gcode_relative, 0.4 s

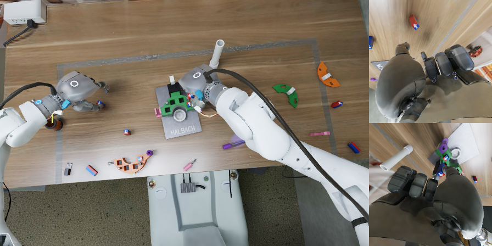R 539 -10 183, -3 -4 -100, -98 -20 4, 13, tips -50 -150 232, -51 -171 232, -27 -142 136, -6 -143 132, 16 -145 128. L 590 289 100, 3 -11 -99, 91 -42 7, 40, tips -51 144 227, -50 194 228, -21 153 128, -1 156 123, 20 157 118. Camera 347 29 888, 16 -2 -99, -11 -99 0

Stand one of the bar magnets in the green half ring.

T1 G91 G1 X10.3 Y20.0 Z-20.0 A-3.0 B0.2 C-3.7 S0.0
T2 G91 G1 X-2.3 Y24.8 Z-3.7 A4.2 B-1.0 C-3.1 S39.3
